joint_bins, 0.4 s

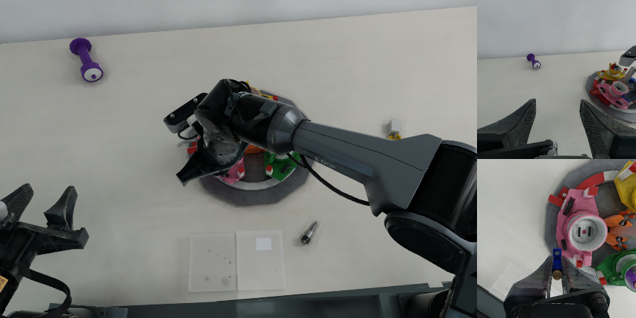R joints 53 117 -92 -1 62 17, 272 48 114, 11 13 -99, 60 -80 -3, 12. L joints -1 18 -18 1 31 -2, 181 285 238, 91 -8 -41, -10 -99 -2, 62. Camera 2 0 695, 43 2 -90, -4 -100 -4

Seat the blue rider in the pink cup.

112 129 129 131 120 107 0 128 128 128 128 128 128 158
